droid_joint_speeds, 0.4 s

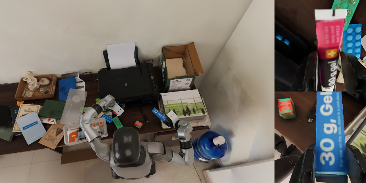R joints 9 -55 -41 -33 21 61 72, 212 -242 149, 52 48 -71, 68 -74 -1, 31. L joints -106 53 -101 14 -17 -4 -72, 321 109 118, 4 -1 -100, -73 68 -4, 25. Camera -158 -34 1131, 52 -3 -85, -6 -100 0

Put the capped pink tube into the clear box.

[0.00, 0.00, 0.00, 0.00, 0.00, 0.00, 0.00, 1.00, -0.37, 0.89, -0.75, -0.57, -0.53, 0.83, 0.42, 0.77]
